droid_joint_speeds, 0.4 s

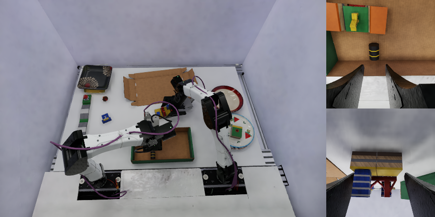R joints 24 130 98 -54 -21 99, 376 -33 26, -7 36 -93, -96 -27 -3, 78. L joints -69 92 71 -62 -19 -68, 132 41 103, 35 1 -94, 2 -100 0, 35. Camera -158 4 953, 51 -2 -86, -3 -100 1

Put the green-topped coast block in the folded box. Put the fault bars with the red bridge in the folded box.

[0.00, -0.08, 0.30, -0.39, 0.01, -0.01, 0.15, 0.00, 0.00, 0.00, 0.00, 0.00, 0.00, 0.62]
